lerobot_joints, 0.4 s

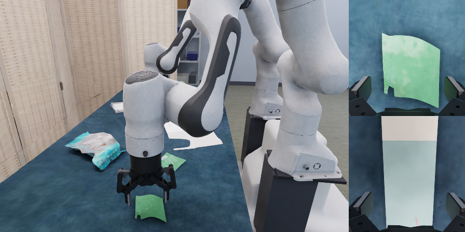R joints 19 30 -11 -118 9 147 118, 583 -166 36, 0 -1 -100, -33 94 -1, 85. L joints 15 22 17 -133 -15 154 73, 438 534 35, 1 0 -100, -96 -27 -1, 85. Camera 296 1005 469, 14 -92 -38, -99 -15 0
{"right_j1.pos": 19.0, "right_j2.pos": 29.6, "right_j3.pos": -10.6, "right_j4.pos": -118.4, "right_j5.pos": 9.2, "right_j6.pos": 147.4, "right_j7.pos": 118.0, "right_grip.pos": 100, "left_j1.pos": 14.7, "left_j2.pos": 22.4, "left_j3.pos": 16.8, "left_j4.pos": -132.7, "left_j5.pos": -15.2, "left_j6.pos": 153.8, "left_j7.pos": 73.3, "left_grip.pos": 100}

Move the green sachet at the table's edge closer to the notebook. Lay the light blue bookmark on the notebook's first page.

{"right_j1.pos": 19.0, "right_j2.pos": 29.6, "right_j3.pos": -10.7, "right_j4.pos": -118.4, "right_j5.pos": 9.2, "right_j6.pos": 147.4, "right_j7.pos": 118.0, "right_grip.pos": 100, "left_j1.pos": 14.7, "left_j2.pos": 21.8, "left_j3.pos": 16.7, "left_j4.pos": -133.3, "left_j5.pos": -15.2, "left_j6.pos": 153.7, "left_j7.pos": 73.3, "left_grip.pos": 100}
